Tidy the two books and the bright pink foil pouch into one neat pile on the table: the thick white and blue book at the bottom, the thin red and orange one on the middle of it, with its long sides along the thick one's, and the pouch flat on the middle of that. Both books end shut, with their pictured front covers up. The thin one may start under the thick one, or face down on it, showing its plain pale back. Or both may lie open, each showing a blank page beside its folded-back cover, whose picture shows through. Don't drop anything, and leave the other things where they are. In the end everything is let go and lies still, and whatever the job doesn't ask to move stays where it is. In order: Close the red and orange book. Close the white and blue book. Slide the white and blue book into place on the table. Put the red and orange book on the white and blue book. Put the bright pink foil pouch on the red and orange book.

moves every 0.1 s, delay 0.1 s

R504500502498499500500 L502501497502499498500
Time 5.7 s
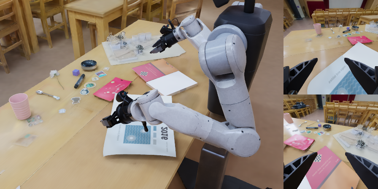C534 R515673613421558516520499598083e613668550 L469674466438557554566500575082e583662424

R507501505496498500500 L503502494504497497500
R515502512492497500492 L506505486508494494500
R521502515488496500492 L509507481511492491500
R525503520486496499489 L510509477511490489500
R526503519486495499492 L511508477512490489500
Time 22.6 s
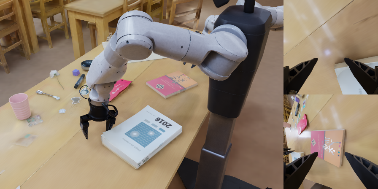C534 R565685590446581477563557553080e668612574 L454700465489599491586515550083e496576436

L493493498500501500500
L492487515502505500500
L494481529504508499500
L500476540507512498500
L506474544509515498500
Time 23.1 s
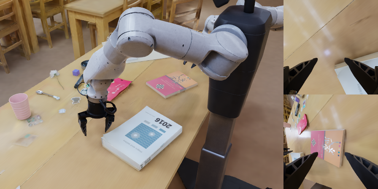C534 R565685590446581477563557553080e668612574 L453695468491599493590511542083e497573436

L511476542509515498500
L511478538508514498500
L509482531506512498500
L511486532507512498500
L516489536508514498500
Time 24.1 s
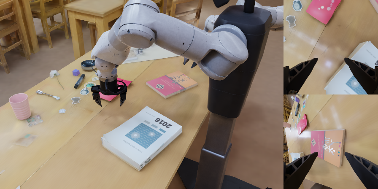C534 R565685590446581477563557553080e668612574 L467684498503599517600497499083e499568439

L521499532507513497500
L519498528506511498500
L520498528506512498500
L522499532507514497500e495510506
L519498529506512498500e495511505
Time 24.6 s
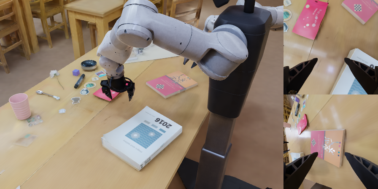C534 R565685590446581477563557553080e668612574 L478685511512596525597494477083e498570443

L518498528507511498500
L521498532508513497500
L519498528506512497500
L518497528506512498500
L520497531507513498500
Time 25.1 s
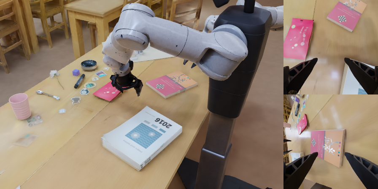C534 R565685590446581477563557553080e668612574 L488686524522593530590493456083e496575448

L519498528506511497500e496513510
L518498528506511497500e496515510
L521498531507513497500
L519497528507512498500
L518499527507511498500
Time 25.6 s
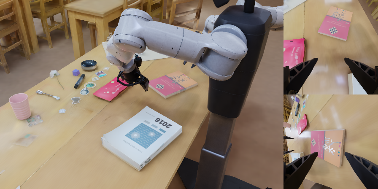C534 R565685590446581477563557553080e668612574 L498686537534588533578494437083e494581455

L520501529506512498500
L521501528506512497500
L510499517504506498500e499512507
L507501513503504499500e499512504
L510501515504506499500
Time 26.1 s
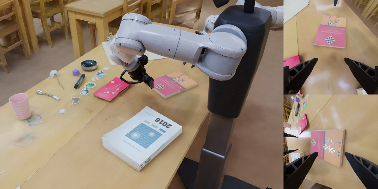C534 R565685590446581477563557553080e668612574 L506688547542584533566496425083e494587463

L512501515504506499500
L508500513503505499500
L507500511503504499500
L506499510503503499500
L505499509502503499500
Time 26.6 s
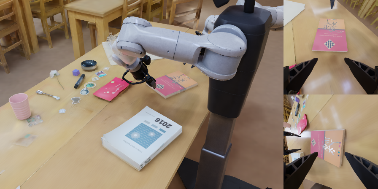C534 R565685590446581477563557553080e668612574 L510691552546582533560498420083e495591467

L504498508502503499500
L504498508502502500500
L504498507502502500500
L505498508502503499500
L503497507502502499500
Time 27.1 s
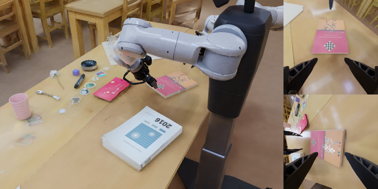C534 R565685590446581477563557553080e668612574 L512692553547582533558499418083e495592469

L502496505
L502496504
L502496504
L502496504
L502496504
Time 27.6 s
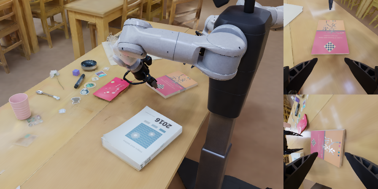C534 R565685590446581477563557553080e668612574 L512692554548581533557499418083e495593470

L501497502
L501498501
hold
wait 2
R499507500 L501507502
R498514499501500500500 L501514503
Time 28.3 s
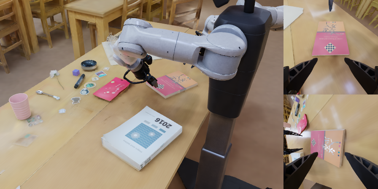C534 R565686590446581477563557553080e667613575 L513691555549581533556500417083e496594470

R495524497501500501500 L502526504
R494532496501500502500 L502534504
R497521496 L502523502
R497514495 L501515502
R493515496501500501500 L501516505
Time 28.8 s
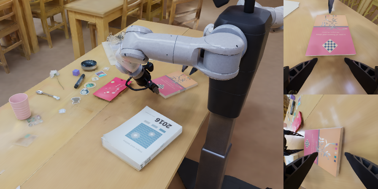C534 R563697589445581479563557554080e665615577 L515702557549581533556500417083e497601474

R492512494 L507514504
R491505492 L507507505e502510502
R490500493 L508501506e501506500
R491498491 L509498506
R500500500 L500500500
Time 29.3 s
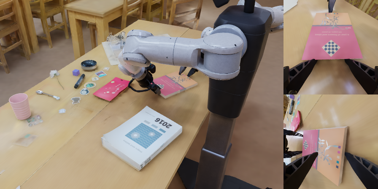C534 R559700588444581481563556554080e663616580 L518706560548581533557500418083e498605476

R500500500500500500500 L500500500
R501503500
R502502501
R502501500
R502501500
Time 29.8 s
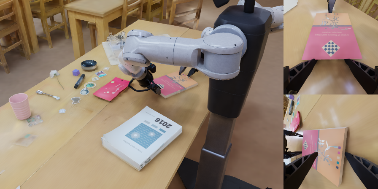C534 R559700588444581481563556554080e663616580 L518706560549581533556500417083e498605476

R502502500
R501501500
R501501499 L501500501
R499500498 L503500502
R497499497 L505500503
R495498496 L507499504
R494497495 L508499505
R494494495 L509496504
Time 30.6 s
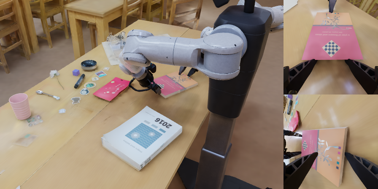C534 R559700588445582482564555554080e663616580 L518706561548581533557500418083e498605477

R494491494 L509493504
R494486494 L509488504
R493481495 L508483504
R493482495499499503500 L508484504
R493484494499499503500 L508487504
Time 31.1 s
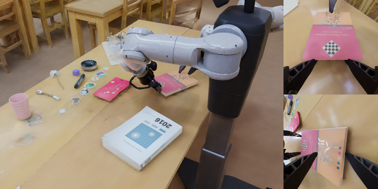C534 R559697588446583483565553554082e663615579 L518703561547582533557500418083e498603476

R494489494498499502500 L508492503
R493492494498499502500 L508495503
R493494494499499503500 L508496503
R494494494499499503500 L508496503
R494494494498499503500 L508496503
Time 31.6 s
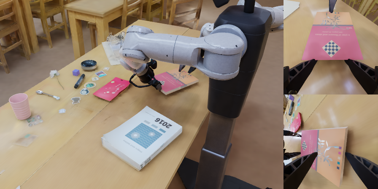C534 R559695588446583483565553554082e664615579 L519701561547582533557500418083e498601476

R493494494498499502500 L507496503
R493494494498499502500 L507496503
R493493494499499503500 L507496503
R493493494499499503500 L507496503
R493494494498499503500 L507496503
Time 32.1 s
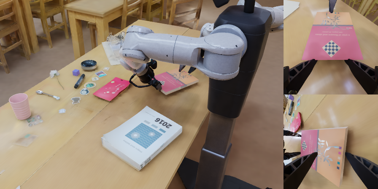C534 R559695588447583483565553554082e664615579 L519701561547582533557500418083e498601476

R493494494498499503500 L507496504
R493494494499499503500 L508496504
R493494494 L508496504
R493494494498499502500 L508497503
R492493493498499502500 L507496502
